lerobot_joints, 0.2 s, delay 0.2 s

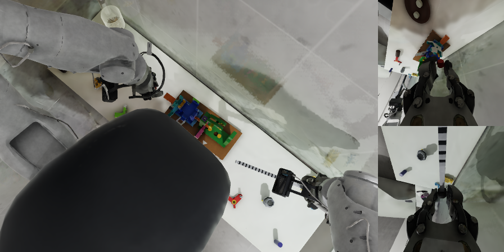R joints -102 63 89 -116 -41 -45 -2, 350 -323 190, 3 2 -100, 94 33 3, 22. L joints 95 62 -97 -138 141 5 27, 284 210 204, 14 -14 -98, 71 70 0, 15. Camera 156 -38 994, 14 12 -98, 65 -76 0
{"right_j1.pos": -102.2, "right_j2.pos": 63.3, "right_j3.pos": 89.1, "right_j4.pos": -115.6, "right_j5.pos": -40.6, "right_j6.pos": -44.8, "right_j7.pos": -1.6, "right_grip.pos": 18, "left_j1.pos": 94.6, "left_j2.pos": 62.4, "left_j3.pos": -97.3, "left_j4.pos": -138.4, "left_j5.pos": 140.9, "left_j6.pos": 4.5, "left_j7.pos": 26.7, "left_grip.pos": 12}

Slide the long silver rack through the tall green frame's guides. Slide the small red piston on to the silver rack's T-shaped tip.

{"right_j1.pos": -117.7, "right_j2.pos": 71.6, "right_j3.pos": 89.8, "right_j4.pos": -115.0, "right_j5.pos": -15.6, "right_j6.pos": -29.6, "right_j7.pos": 10.0, "right_grip.pos": 0, "left_j1.pos": 115.0, "left_j2.pos": 73.8, "left_j3.pos": -114.3, "left_j4.pos": -129.3, "left_j5.pos": 160.8, "left_j6.pos": 5.3, "left_j7.pos": 18.5, "left_grip.pos": 0}
